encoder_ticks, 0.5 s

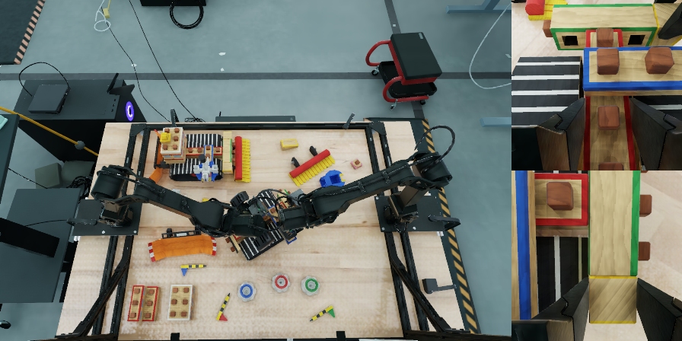R joints 12 99 69 -54 16 71, -24 -129 81, 22 13 -97, 51 -86 0, 31. L joints -12 111 69 -12 -27 -33, -19 -18 83, 35 -61 -71, -87 -50 0, 31. Camera -304 19 1016, 43 -1 -90, -1 -100 0
2179,3177,2828,1436,2225,2855,31,1913,3316,2838,1917,1739,1675,31

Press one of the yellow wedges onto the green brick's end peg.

2181,3175,2828,1437,2227,2857,49,1914,3316,2834,1920,1740,1673,50
